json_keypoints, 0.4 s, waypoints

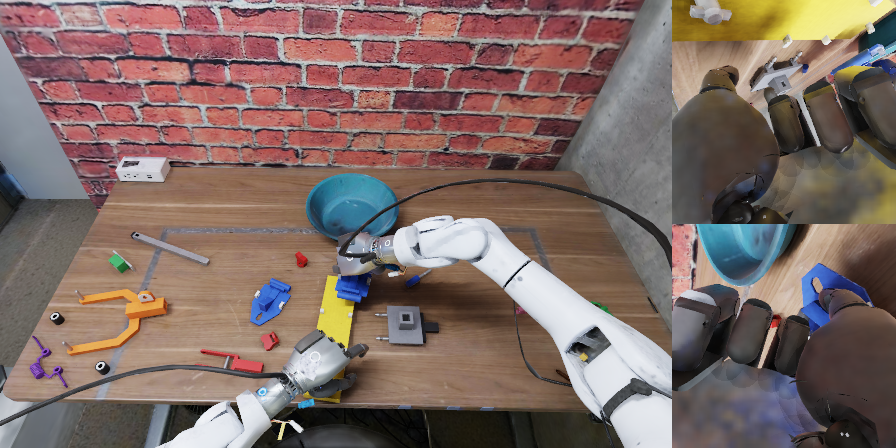R 611 -30 88, 49 -8 -87, -22 -97 -3, 15, tips -16 -144 244, -15 -167 245, -3 -137 150, 18 -140 143, 34 -151 127. L 385 -25 54, 34 -47 -81, 79 -33 52, 34, tips -47 144 238, -46 186 238, -19 146 142, 0 150 131, 19 159 122. Camera 41 8 890, 66 1 -75, 2 -100 0
{"right": {"points": [552.4, -20.2, 192.5, 615.2, -12.8, 89.0, 607.5, -46.9, 87.8], "thumb": [-15.8, -144.0, 244.0], "index": [-15.1, -167.4, 245.0], "middle": [-3.4, -137.1, 150.0], "ring": [18.2, -140.3, 142.8], "little": [34.3, -151.4, 126.6]}, "left": {"points": [344.5, 31.1, 151.6, 406.8, -34.1, 67.9, 364.0, -16.2, 39.7], "thumb": [-46.5, 144.0, 238.0], "index": [-45.7, 186.0, 237.6], "middle": [-19.1, 145.8, 141.9], "ring": [0.0, 150.1, 131.3], "little": [18.9, 158.8, 122.1]}}

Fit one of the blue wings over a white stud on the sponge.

{"right": {"points": [526.4, 11.9, 170.3, 587.9, 18.2, 67.0, 585.3, -1.6, 66.2], "index": [-15.0, -167.1, 244.8]}, "left": {"points": [344.6, 31.1, 151.6, 407.8, -34.5, 68.5, 363.0, -15.7, 39.0], "thumb": [-46.5, 144.1, 238.0], "index": [-45.5, 185.4, 237.5]}}
